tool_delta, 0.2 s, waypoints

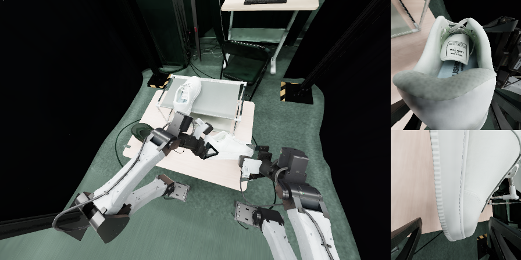R 162 555 134, -43 66 62, 21 -59 78, 97. L 2 512 164, 76 65 -6, 47 -60 -65, 83. Camera 717, -11 89 45, 99 13 0

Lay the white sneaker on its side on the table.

R496514517495496499501 L500500500500500500460
